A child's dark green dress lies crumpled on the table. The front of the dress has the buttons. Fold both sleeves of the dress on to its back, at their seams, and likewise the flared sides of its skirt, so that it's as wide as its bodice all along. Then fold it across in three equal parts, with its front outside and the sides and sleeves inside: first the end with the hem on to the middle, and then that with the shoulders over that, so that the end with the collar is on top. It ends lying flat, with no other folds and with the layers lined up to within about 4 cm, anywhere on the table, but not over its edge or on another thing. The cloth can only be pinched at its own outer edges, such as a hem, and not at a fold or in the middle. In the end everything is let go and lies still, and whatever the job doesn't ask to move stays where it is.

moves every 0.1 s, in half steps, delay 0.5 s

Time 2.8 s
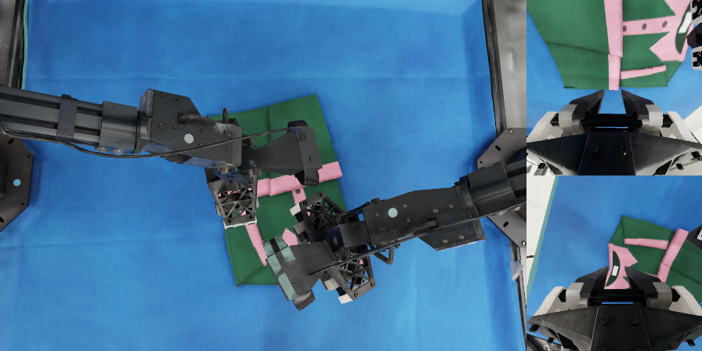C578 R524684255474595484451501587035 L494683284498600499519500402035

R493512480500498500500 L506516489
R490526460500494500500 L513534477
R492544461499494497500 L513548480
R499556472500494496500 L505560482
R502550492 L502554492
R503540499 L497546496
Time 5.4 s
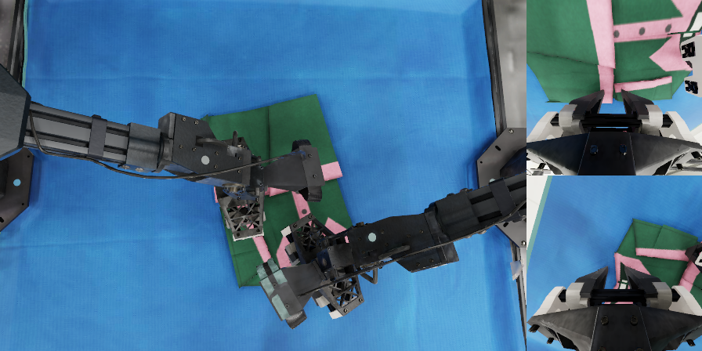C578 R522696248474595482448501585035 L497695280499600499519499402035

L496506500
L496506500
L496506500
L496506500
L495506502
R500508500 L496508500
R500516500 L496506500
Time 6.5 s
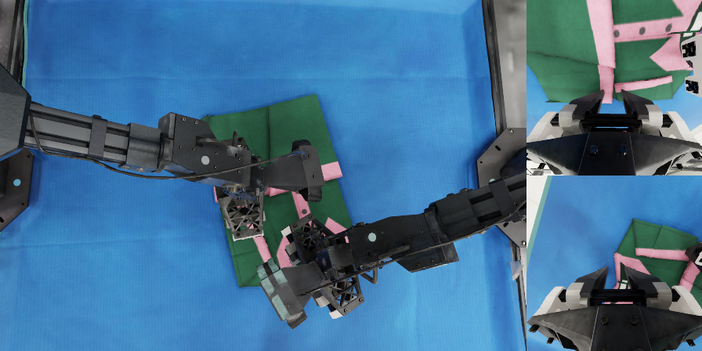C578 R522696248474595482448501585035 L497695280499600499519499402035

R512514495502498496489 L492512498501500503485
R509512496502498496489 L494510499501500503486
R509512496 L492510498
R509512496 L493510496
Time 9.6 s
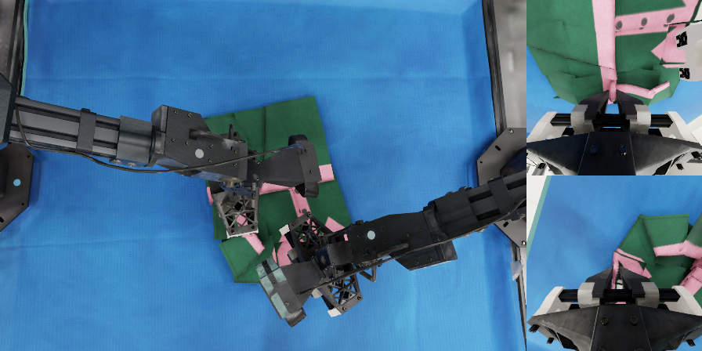C578 R522696249474595482446501584011 L494686283496600498521499402011

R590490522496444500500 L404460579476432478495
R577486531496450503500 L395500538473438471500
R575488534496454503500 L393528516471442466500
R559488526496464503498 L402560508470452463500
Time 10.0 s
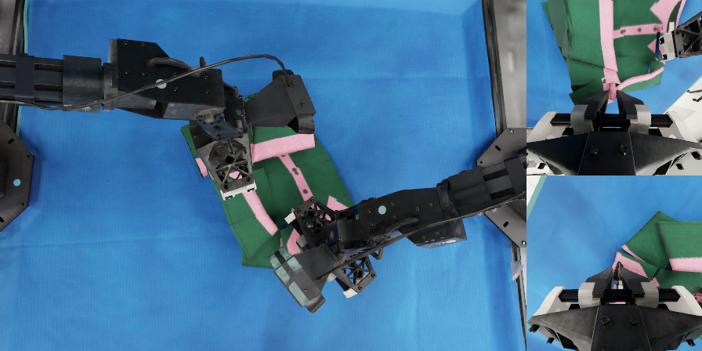C578 R532696255480596479429500570003 L489666296504599489541488410006

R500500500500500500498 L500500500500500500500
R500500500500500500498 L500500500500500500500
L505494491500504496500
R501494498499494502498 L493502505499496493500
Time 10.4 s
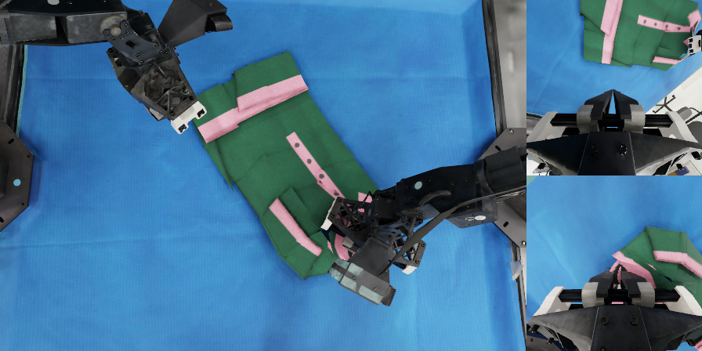C578 R549696259490596473408501539003 L469665305524594478569467436000

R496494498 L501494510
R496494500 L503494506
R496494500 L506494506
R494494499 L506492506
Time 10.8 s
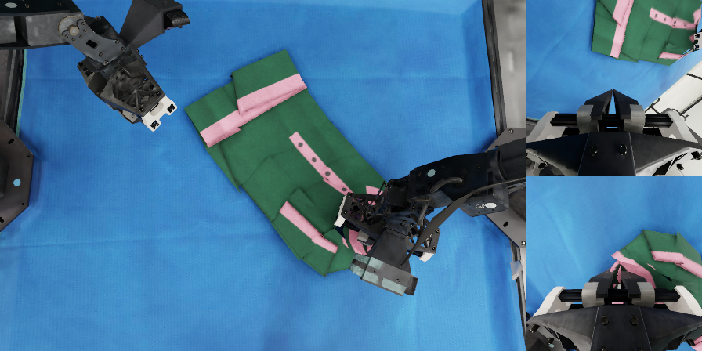C578 R552697260492596472406502534003 L465669305529592475571462441000

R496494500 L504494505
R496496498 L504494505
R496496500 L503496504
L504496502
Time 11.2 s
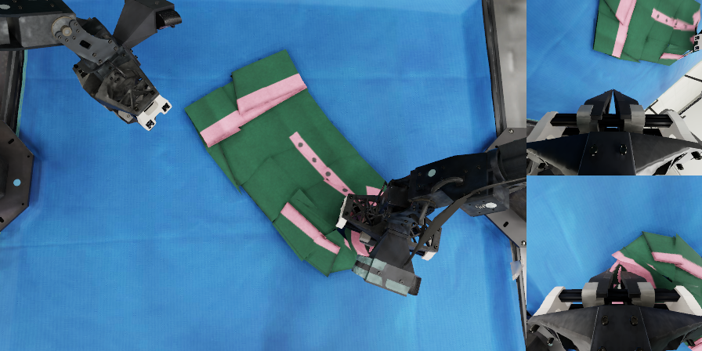C578 R552697260493596472406502533003 L464669305530592475571461442000

L504496502
L504496502
hold
hold
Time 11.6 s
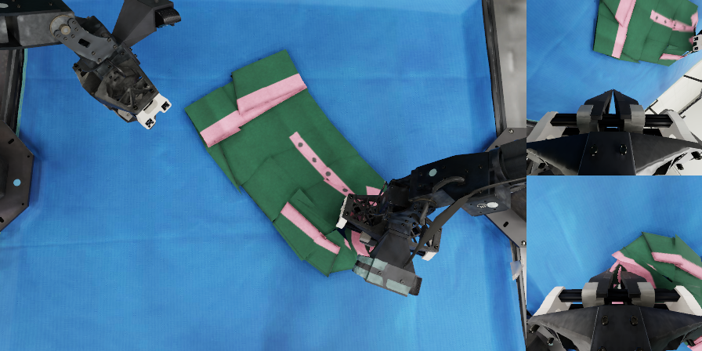C578 R552696260492596472406502533003 L465669305531592475571461441000

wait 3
R506500497500500500532 L520512502506506506534
R516500493500500500532 L539526503511512513534
R524502486500508500523 L564548501520522522525
R535504483501516498505 L580560501524528527507
R542502478501520498500 L587566500527530529500
R547500478501524498500 L587566504530530528500
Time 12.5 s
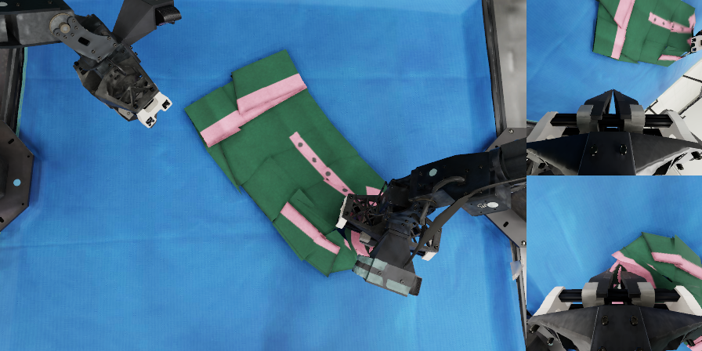C578 R552696260492596472406502533011 L466668306531592477571461441009

R546490479500522500500 L571556505526526523500
R546482479501520498500 L558542502522520519500
R538460485501514498500 L531522501515512510500
R531442490501510498500 L511510501508506507500
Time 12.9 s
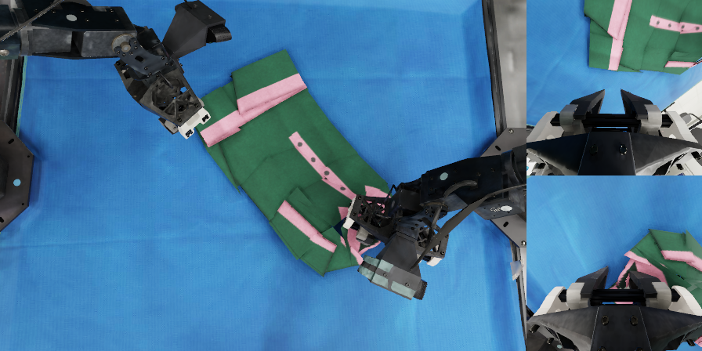C578 R555695258488595472409501542034 L479677307515598485566479428033

R517436498 L501504498
R505438503
R497460501
R496484500
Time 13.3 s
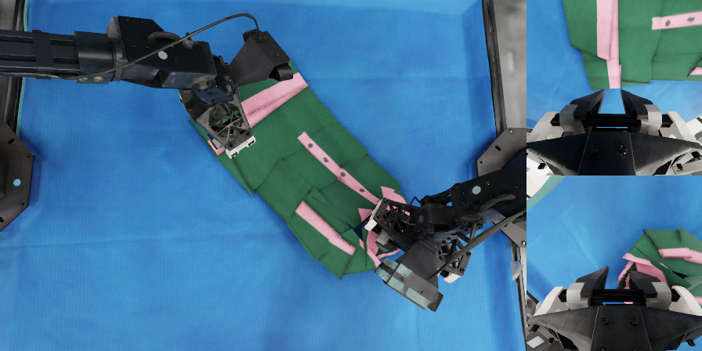C578 R561689254483595473418502557034 L490685308502600498557497418033

R496498500
hold
hold
hold
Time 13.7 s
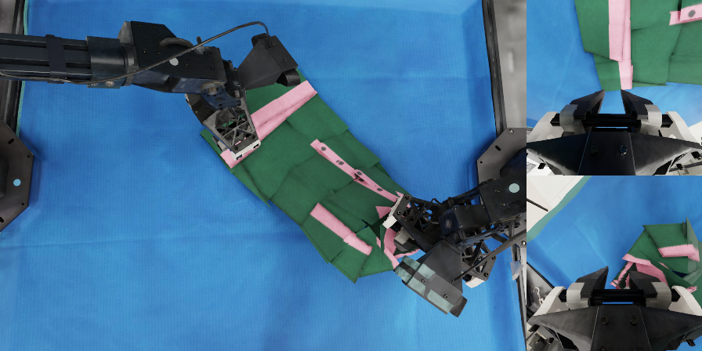C578 R563680254484595474418502557034 L490685308501600498557498418033

hold
hold
hold
hold
